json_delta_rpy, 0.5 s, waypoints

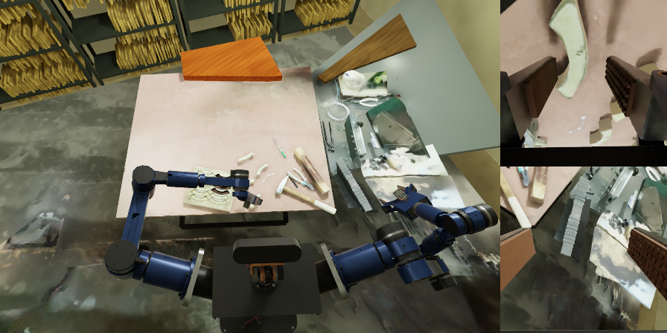R 244 -505 348, 59 -1 -81, 49 -80 36, 74. L 366 11 32, 29 -18 -94, 49 87 -1, 43. Camera -123 43 1332, 46 -1 -89, -4 -100 0

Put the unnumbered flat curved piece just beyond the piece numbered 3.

{"right": {"position": {"x": 0.0, "y": -0.1, "z": 0.0}}, "left": {"position": {"x": 0.3, "y": -0.1, "z": -3.2}, "grip": 0.00}}
